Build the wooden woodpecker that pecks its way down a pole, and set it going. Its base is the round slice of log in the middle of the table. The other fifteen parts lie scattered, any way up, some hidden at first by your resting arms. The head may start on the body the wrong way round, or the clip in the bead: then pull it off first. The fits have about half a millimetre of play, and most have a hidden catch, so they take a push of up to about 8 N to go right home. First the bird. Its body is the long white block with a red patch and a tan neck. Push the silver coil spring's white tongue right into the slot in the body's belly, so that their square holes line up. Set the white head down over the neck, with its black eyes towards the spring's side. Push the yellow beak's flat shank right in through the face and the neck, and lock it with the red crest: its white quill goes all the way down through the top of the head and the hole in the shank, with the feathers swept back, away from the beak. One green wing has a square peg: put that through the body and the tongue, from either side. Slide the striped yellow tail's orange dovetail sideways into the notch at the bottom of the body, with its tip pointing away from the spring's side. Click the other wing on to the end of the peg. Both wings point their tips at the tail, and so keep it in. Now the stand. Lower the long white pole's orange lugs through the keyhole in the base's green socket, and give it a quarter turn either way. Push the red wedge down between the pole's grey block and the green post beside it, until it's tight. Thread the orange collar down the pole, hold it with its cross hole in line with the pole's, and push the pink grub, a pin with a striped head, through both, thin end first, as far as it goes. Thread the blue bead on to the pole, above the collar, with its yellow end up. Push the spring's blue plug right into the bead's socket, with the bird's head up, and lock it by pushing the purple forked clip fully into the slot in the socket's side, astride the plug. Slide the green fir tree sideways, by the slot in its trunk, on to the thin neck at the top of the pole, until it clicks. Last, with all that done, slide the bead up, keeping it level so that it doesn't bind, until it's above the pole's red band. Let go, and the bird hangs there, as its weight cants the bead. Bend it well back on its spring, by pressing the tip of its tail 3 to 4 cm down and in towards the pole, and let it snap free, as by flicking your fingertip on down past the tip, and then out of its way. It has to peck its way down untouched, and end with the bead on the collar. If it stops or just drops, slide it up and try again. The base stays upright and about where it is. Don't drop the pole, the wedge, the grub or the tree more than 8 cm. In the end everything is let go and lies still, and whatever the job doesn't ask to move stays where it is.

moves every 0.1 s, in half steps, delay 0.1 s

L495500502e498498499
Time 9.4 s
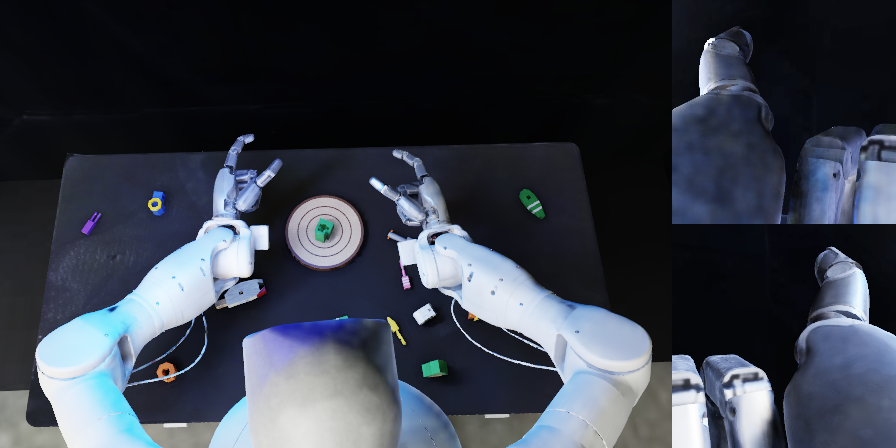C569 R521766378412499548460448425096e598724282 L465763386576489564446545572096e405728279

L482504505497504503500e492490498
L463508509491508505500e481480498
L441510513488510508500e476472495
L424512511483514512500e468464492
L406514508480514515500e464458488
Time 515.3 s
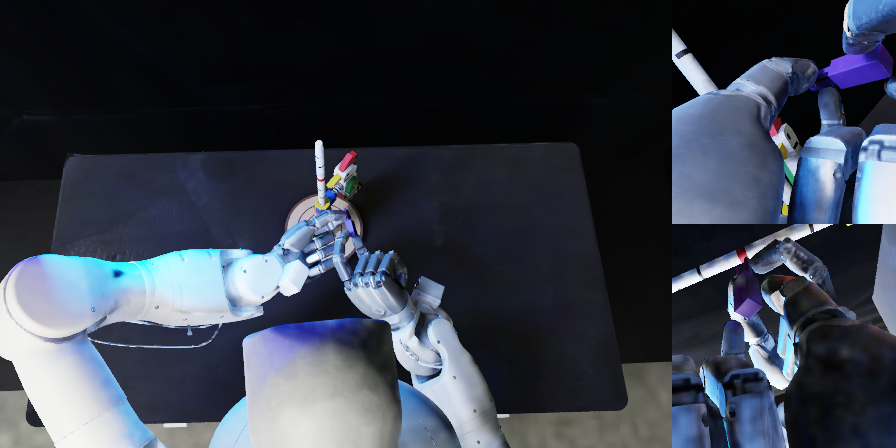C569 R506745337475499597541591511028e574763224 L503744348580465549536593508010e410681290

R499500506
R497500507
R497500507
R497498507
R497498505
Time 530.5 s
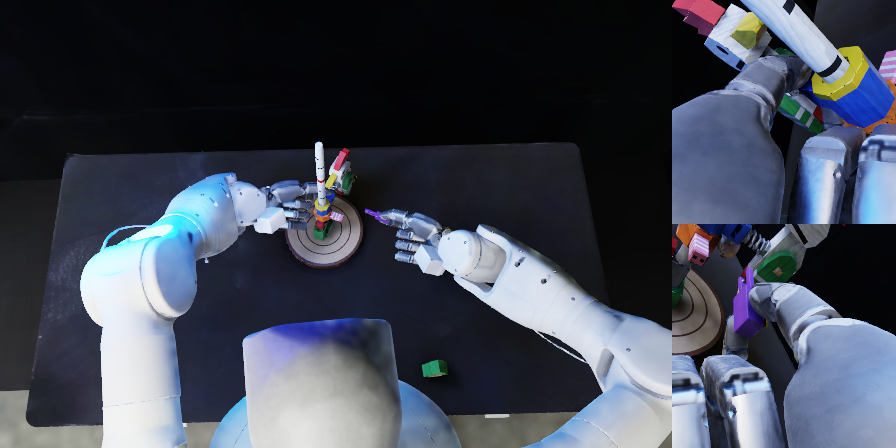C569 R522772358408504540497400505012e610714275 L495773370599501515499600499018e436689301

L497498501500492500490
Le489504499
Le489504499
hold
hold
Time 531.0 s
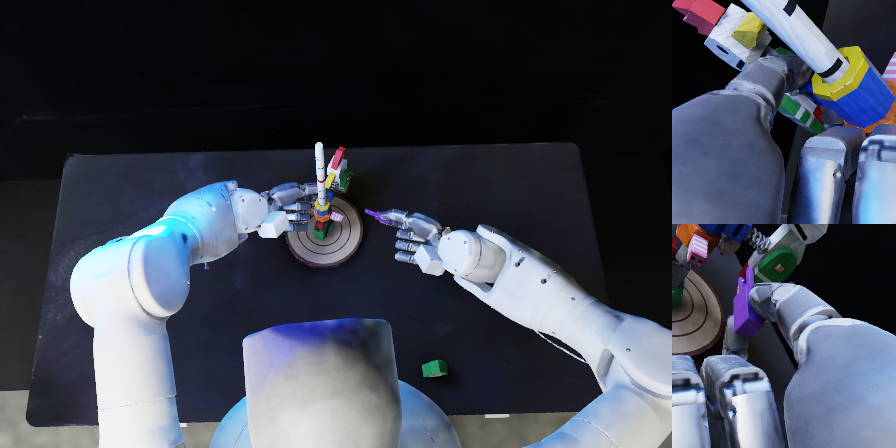C569 R522772358408504540497400505012e610714275 L495773371598501521499600499018e434687301

hold
hold
R489500504
R480502511
R477502511
R480500511499498502491
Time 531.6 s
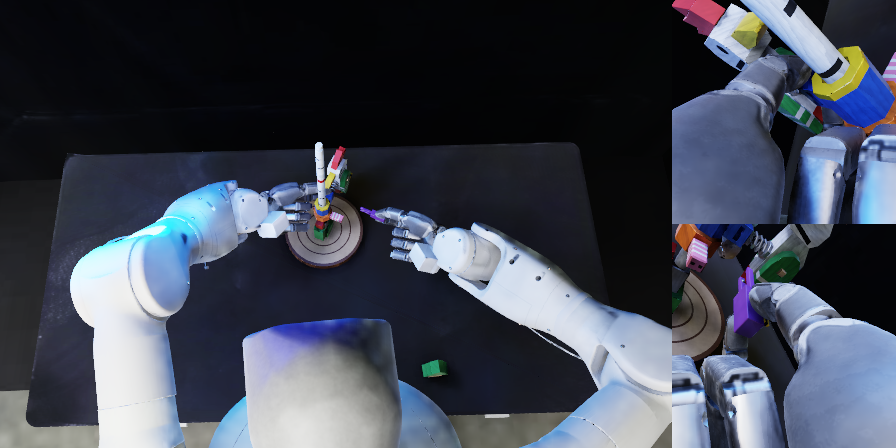C569 R519772359408505540497400505012e608714276 L495773371598501521499600499018e434687301

R482500511
R481500509
R484502506
R489500506
R489500506
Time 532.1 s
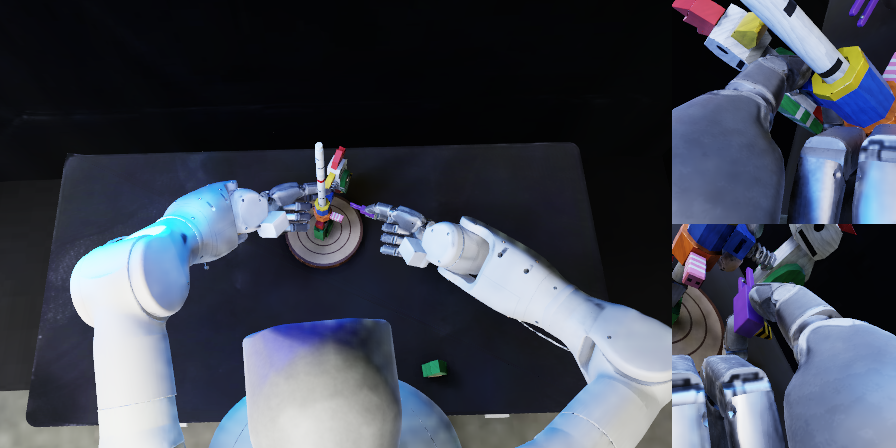C569 R515773361408504539498400505012e605716280 L495773371598501521499600499018e434687301

R489500506
R490500507
R491500505
R492500503
R494498504
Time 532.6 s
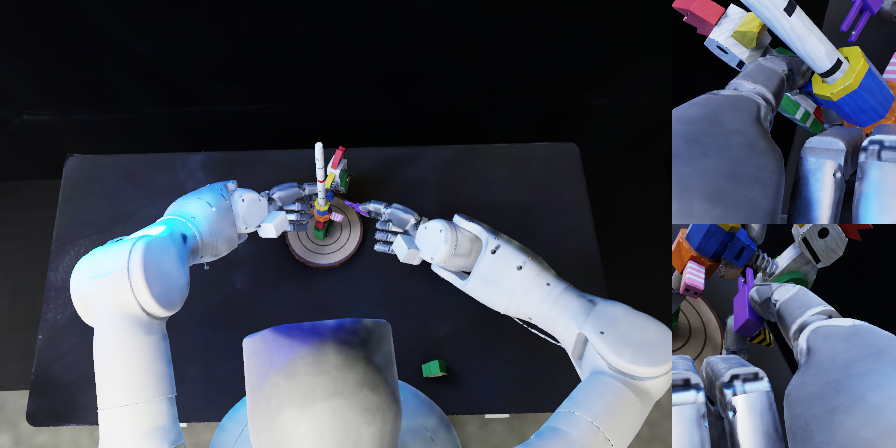C569 R512773363408504539498400505012e603716281 L495773371598501521499600499018e434687301

R494498504
R494500504
R494500504
R494500504
R494500504
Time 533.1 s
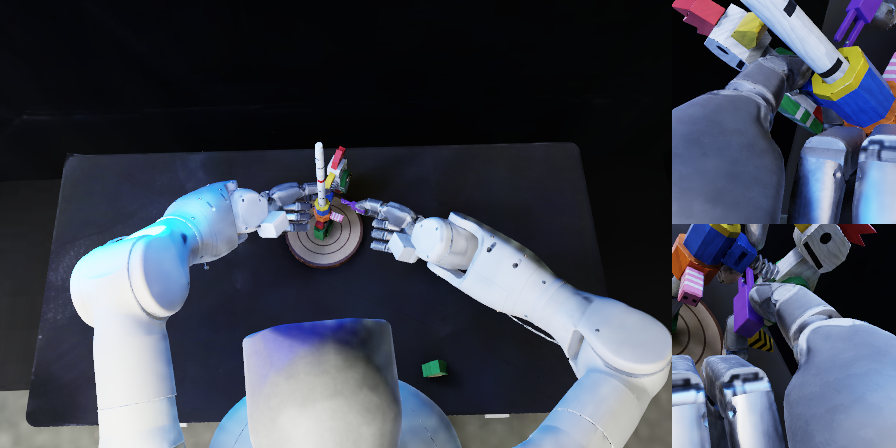C569 R510773363408504539498400505012e601717282 L495773371598501521499600499018e434687301

R494500504e494492508
R494500504e493492510
R492498503
R492498503
R494500504
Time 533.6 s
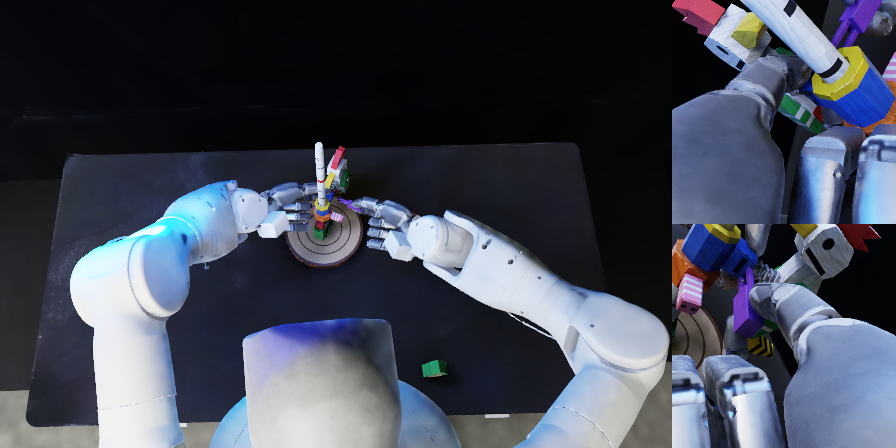C569 R508773364408504539498400505012e600716284 L495773371598501521499600499018e434687301

hold
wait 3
R501502498
R500504496
R498504495503500499491
R496502498
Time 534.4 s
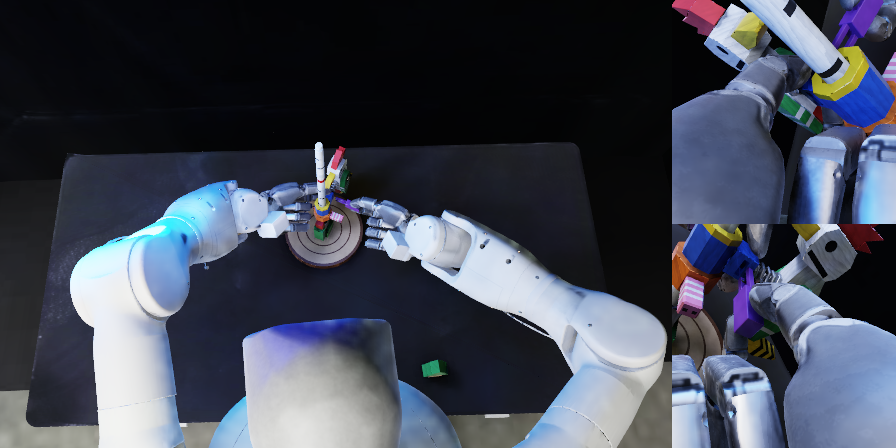C569 R508773364408504539498400505012e599716284 L495773371598502521499600499018e434687301

R496502500
R493500501
hold
hold
hold
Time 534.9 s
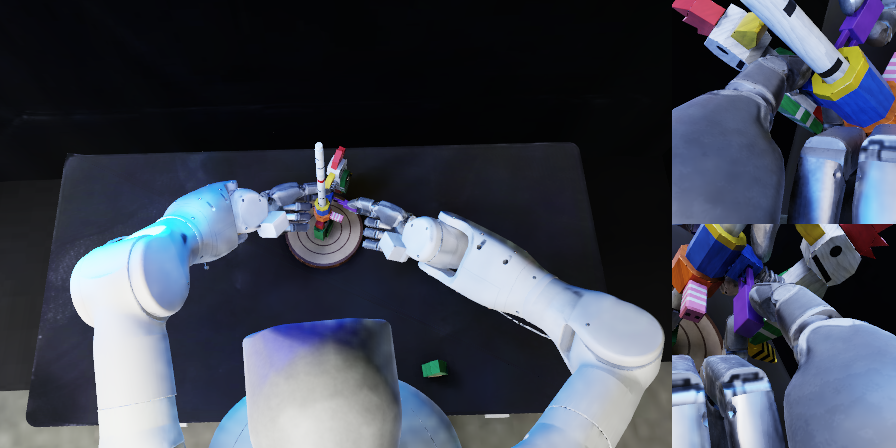C569 R507773364408504539497400504012e599716285 L495773371598502521499600499018e434687301

hold
R500500500500502500491
R499500502
R496502500
R493500501
R495500502
R497500503
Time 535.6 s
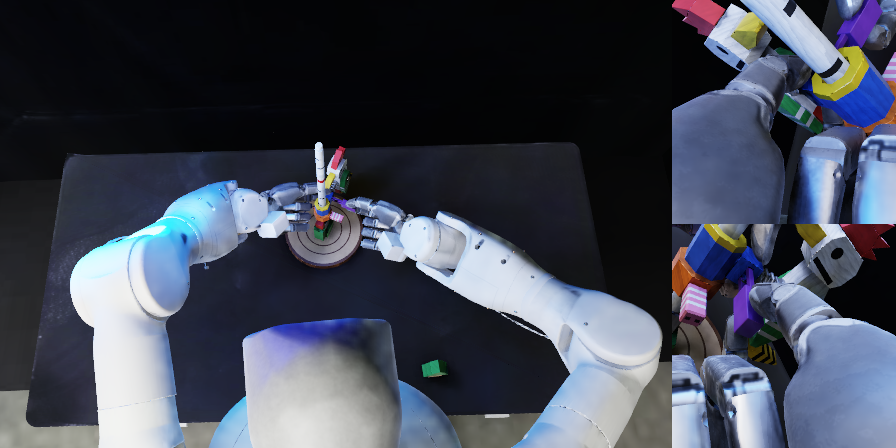C569 R506773365408504540498400504012e598717285 L495773371598502521499600499018e434687301

R494500504
R495500502
hold
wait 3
R497500503
R494500504
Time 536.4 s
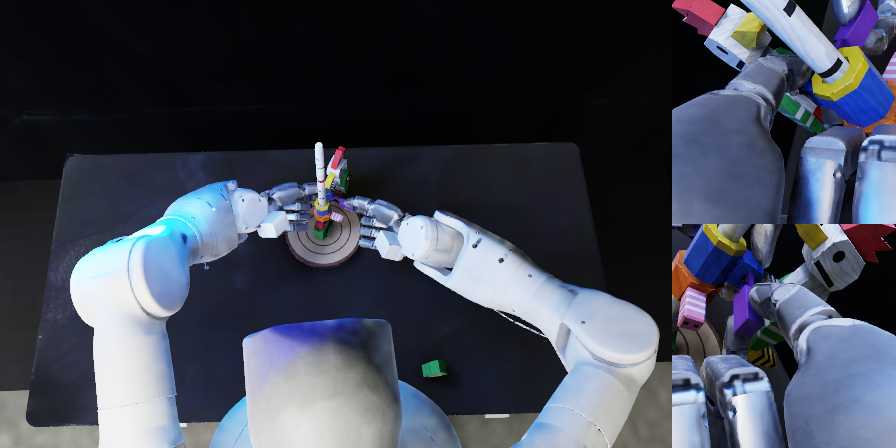C569 R505773365408504540497400504012e597717286 L495773371598502521499600499018e434687301

R492500503
R492500503
R494500504
R494500504
R492498503
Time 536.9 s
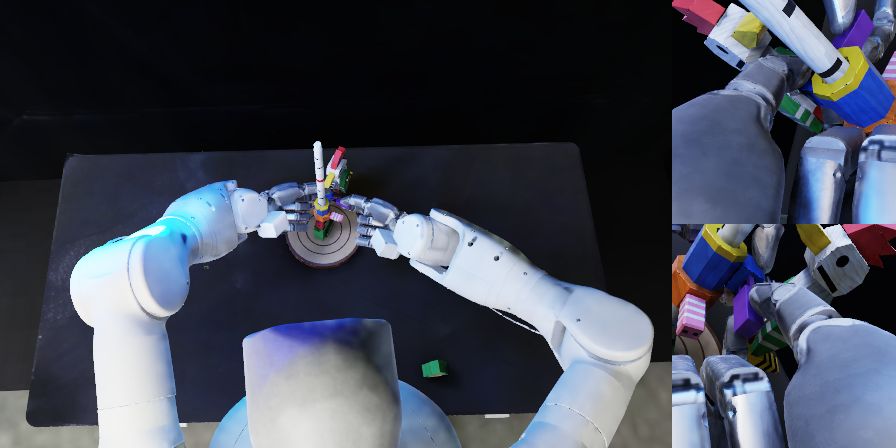C569 R503773366408504540497400504012e596717287 L494773371598502521499600499018e434687301

R495498502
R495500502
R494500504 L503500499
R494498504
R492498503 L503500499
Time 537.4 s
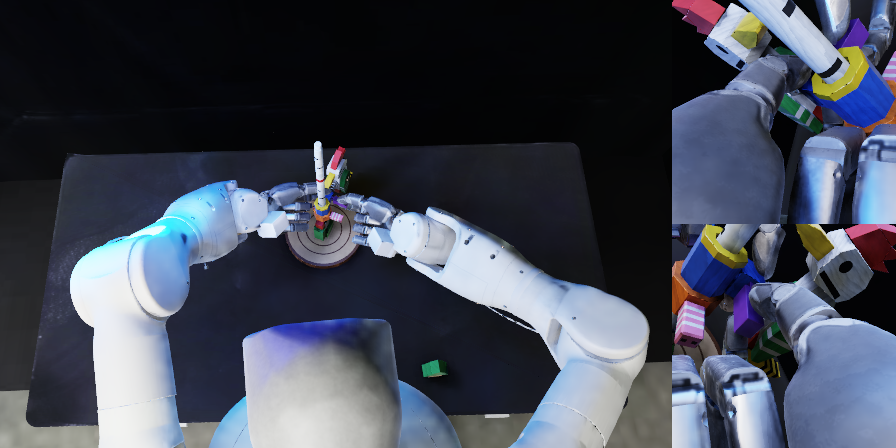C569 R501773367408504540497400504012e595718287 L494773371598502521499600499018e434687301

R495500502
R497500503 L503500499
R497498503 L503500499e490504498
Le490504498
hold
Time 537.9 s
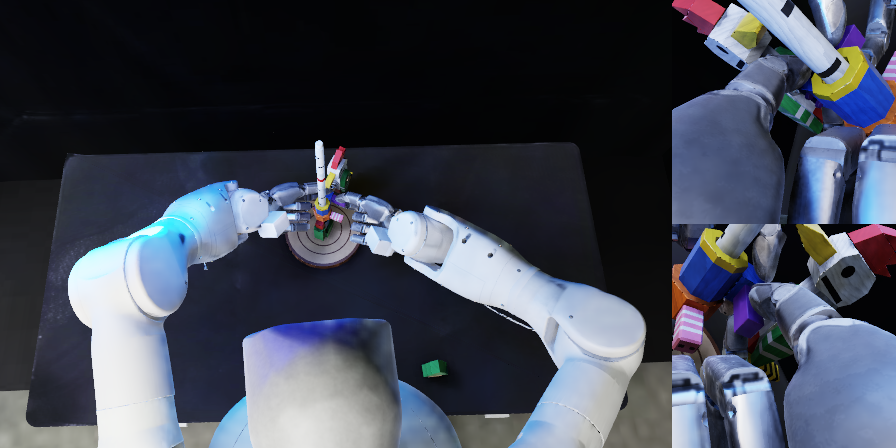C569 R501773367408504540497400504012e594718288 L495773371598502521498600499018e433687300

L503500497
L503500497
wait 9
L501500498
R501498498 L497500501
hold
hold
hold
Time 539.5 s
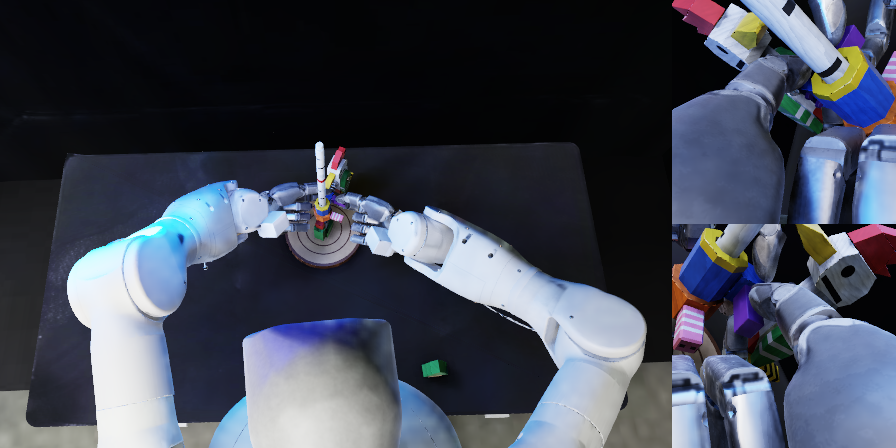C569 R501773367408504540497400504012e594718288 L495773371598501521499600499018e433688300

hold
hold
R497500501502502501520
R497500501502502501520
R500500500500500500512
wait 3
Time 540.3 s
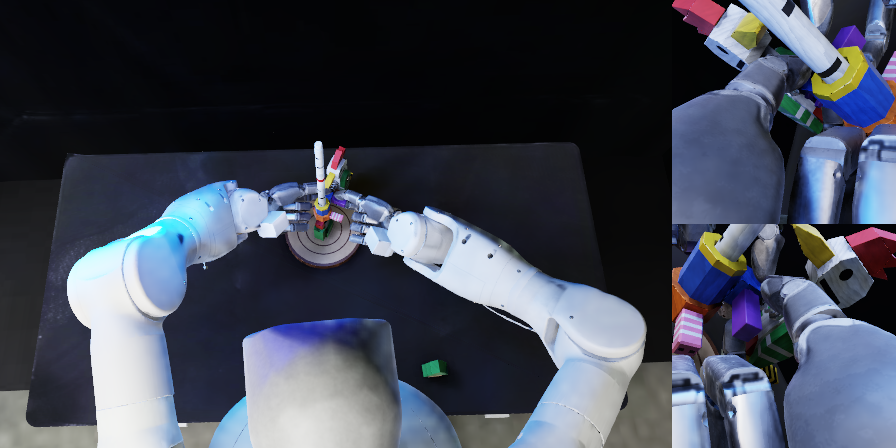C569 R500773367409503540498400504026e594718288 L495773371598501521499600499018e433688300

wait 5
R508500497
R514500493
R514498493
R511498494
R511500494 L501500498500506500490
R511500496 L503500499500512500490
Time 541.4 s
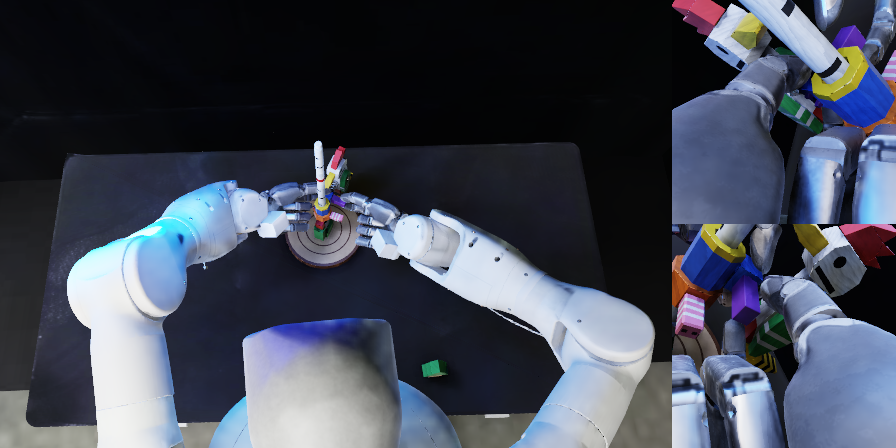C569 R504773366409504541498400504026e597717286 L495773371598501520499600499018e433688300

R509498495 L503500497500512500490
R507498494 L503500497500510500490
R508500497 L503502499500510500490
R508500497 L503502499500508500490
R504500495 L501500498500506500490
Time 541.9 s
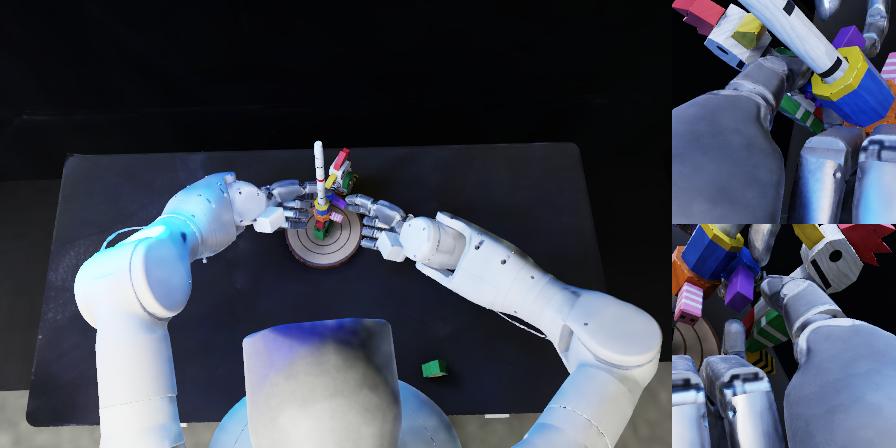C569 R506773365409504541498400504026e599717285 L495773370599501510499600499018e434691301

R504500495 L501500498500506500490
R506500496 L503502499500508500490
R506498496 L503502497500508500490
R504498495 L502500496500508500490
R505500498 L501500498500508500490
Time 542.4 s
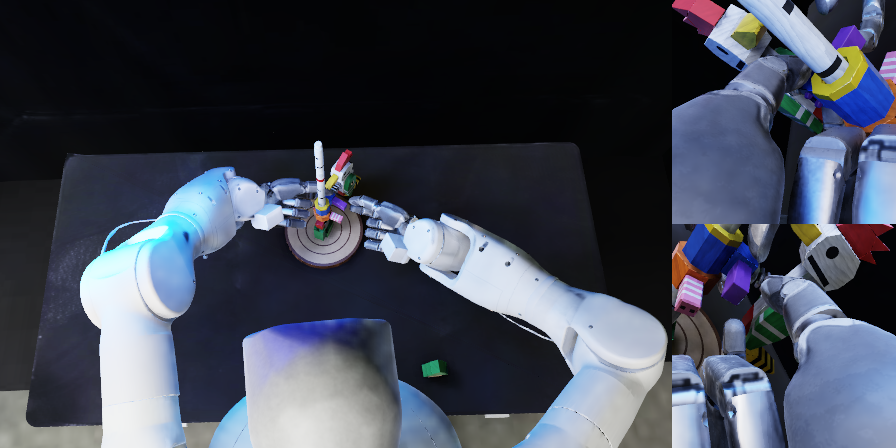C569 R508773364409504541498400504026e600716284 L496773370600501504499600500018e435693301

R505500498 L503502499500508500490
R506500496 L503502497500508500490
R504500495 L502500496500508500490
R504498495 L501500498499508502490
R503498497
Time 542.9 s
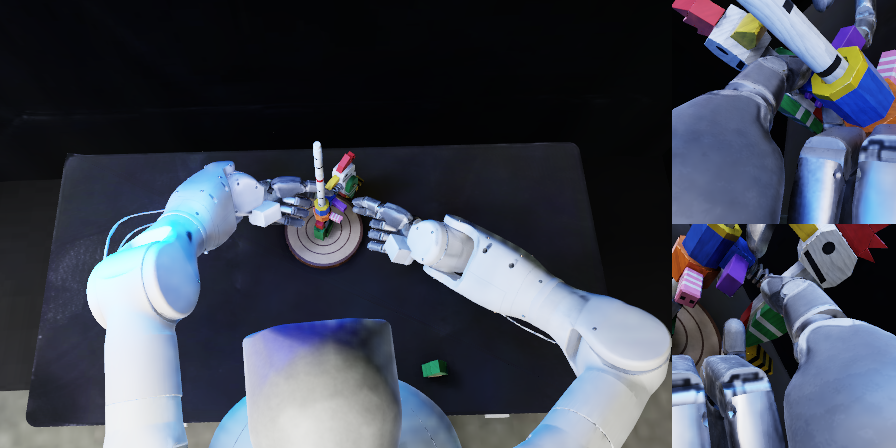C569 R509773363409504541498400504026e601716283 L496773370600501497499600500018e436695301

hold
hold
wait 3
L500500500500500500520
L500500500500500500520
L500500500500500500514
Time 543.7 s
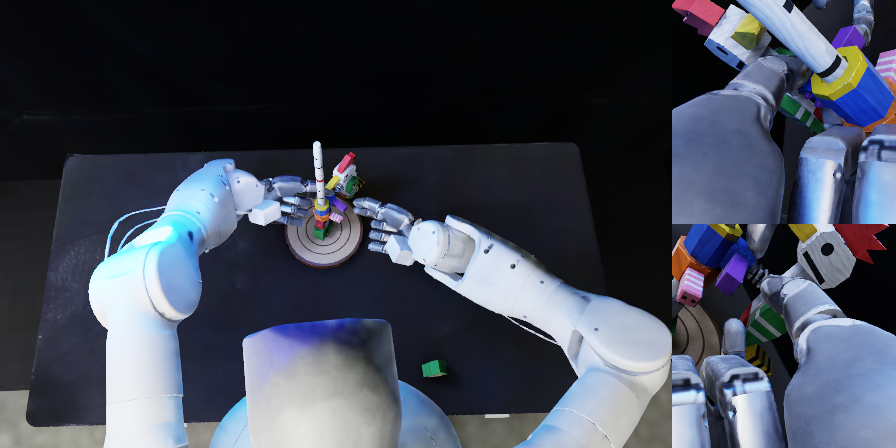C569 R510773363409504541498400504026e601716283 L496773370600502495498600500024e436696301

hold
hold
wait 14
R504502500501500498500e500498500
R514504502506498492500e504492500
R531506505513496482500e510484498
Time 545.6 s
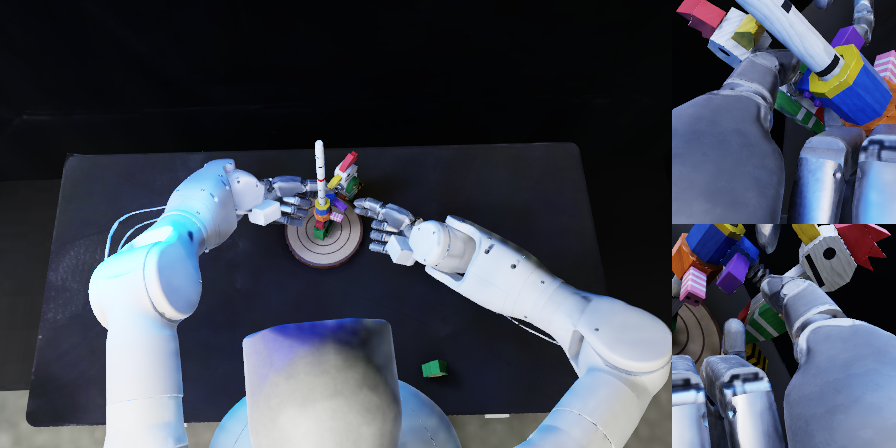C569 R511773363409505540496400503027e602715282 L496773370600502495498600500032e436696301

R549508509517494473500e513476495
R565508512520494465500e519470493
R578508512525494461500e521466488
R591506513527492455500e525462485
R601500515529492452500e526460481
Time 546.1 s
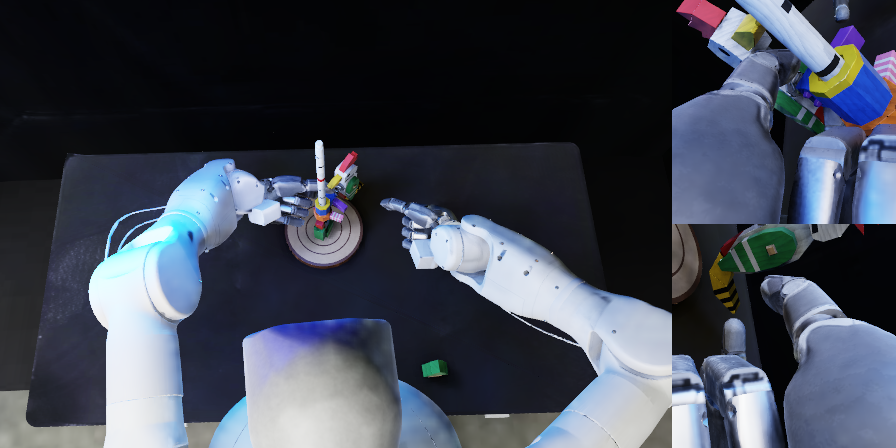C569 R527776365411526537466408483027e606708280 L496773370600502495498600500032e436696301

R608494514529492452500e526458477
R614490511530490450500e529458471
R615484509531490451500e528462467
R610480504531492452500e527466464
R605478497528492453500e525468461
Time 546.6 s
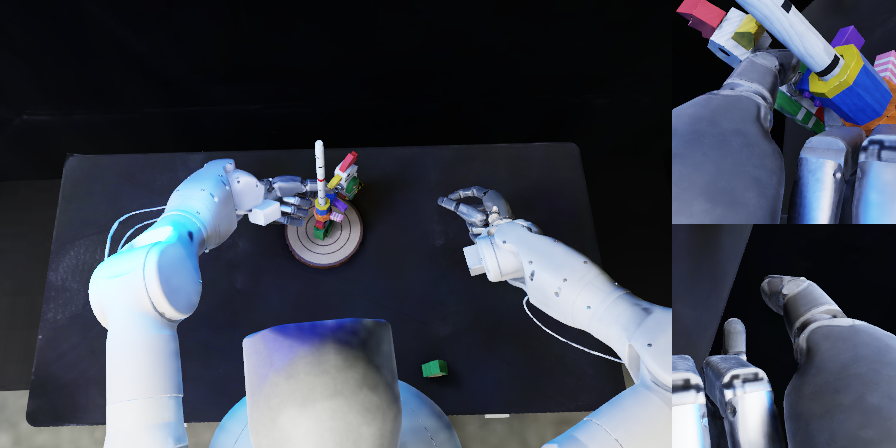C569 R557774368427555541432442455027e613697273 L496773370600502495498600500032e436696301

R597476494524490456500e523474460
R587476492523490460500e521478459
R577478487520492465500e519484463
R562480485519492469500e517488464
R549484485516492474500e512492468
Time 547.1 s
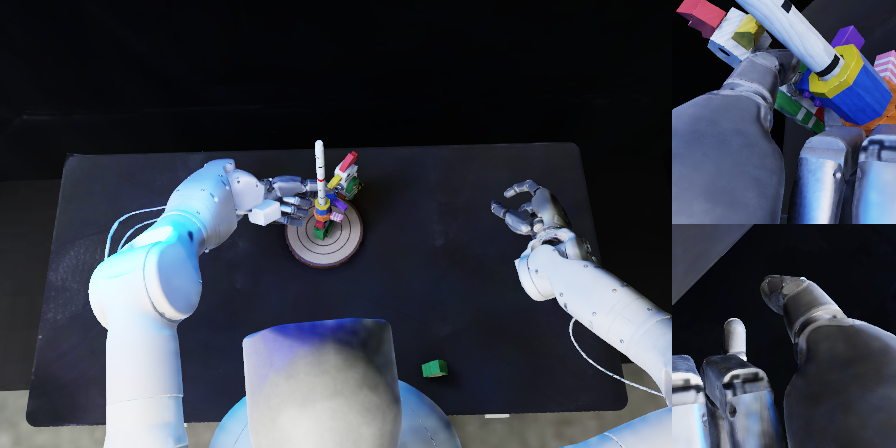C569 R581768365447570549422483440027e619691263 L496773370600502495498600500032e436696301

R537488486512492479500e511496472
R527490488510494483500e508498477
R520492489508496488500e506498483
R511494494505498494500e504498491
Re501500498
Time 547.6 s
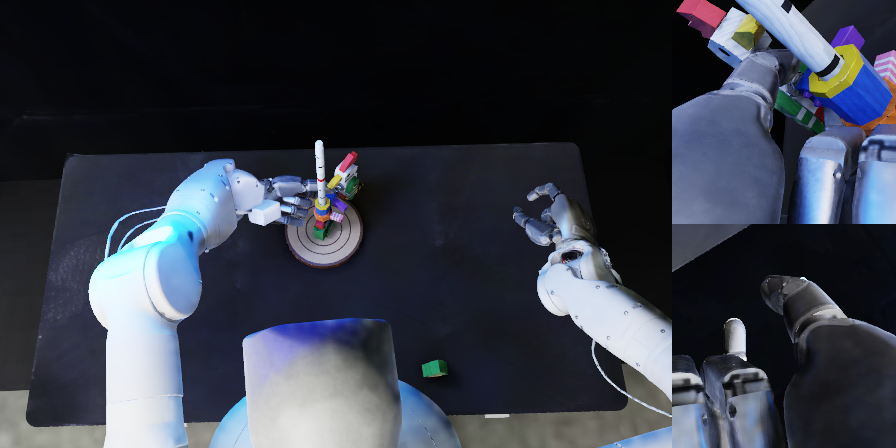C569 R589766362457573553424502435027e622690256 L496773370600502495498600500032e436696301

hold
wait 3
R496506494499496497500e500500500
R487522476496490494500e501500498
R474544455494484489500e502502496
R463560432492476483500e503502495
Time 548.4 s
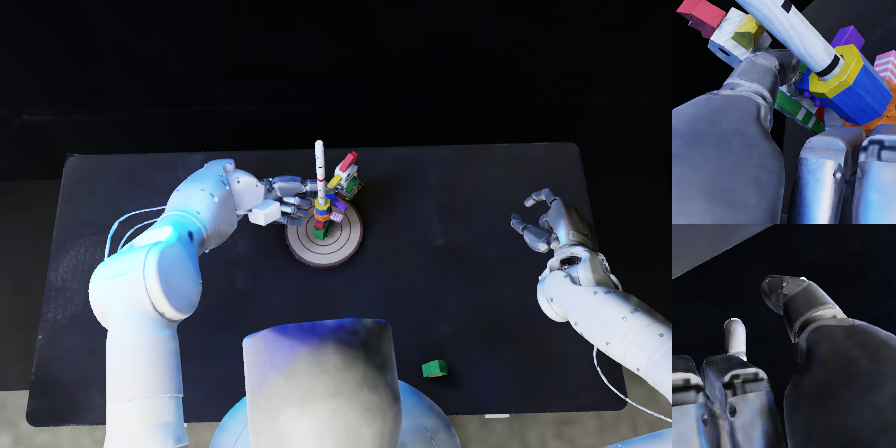C569 R587769358457575550428505431027e622690256 L496773370600502495498600500032e436696301

R454570408490470482500e503502493
R448572393490464482500e502502490
R440570378490460484500e502502490
R434564366490458489500e503502488
R433554359491456491500e503502488
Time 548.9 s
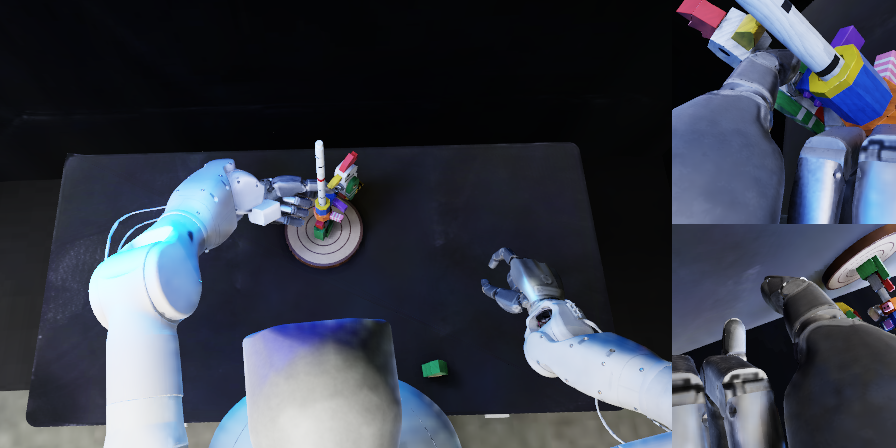C569 R573788329457586528456507410027e623690254 L496773370600502495498600500032e436696301

R433540359491458496500e503502488
R436526367493462501500e502502490
R442514381494468504500e502502492
R451506400496474505500e502500492
R464500426498480504500e503500495
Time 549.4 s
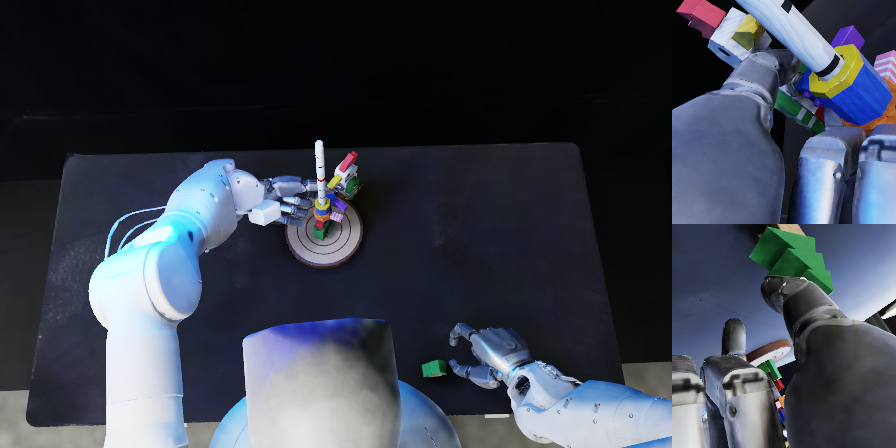C569 R555796293451587505491501400027e624691251 L496773370600502495498600500032e436696301

R481500456497488501500e502500496
R495500487e501500498
hold
hold
hold
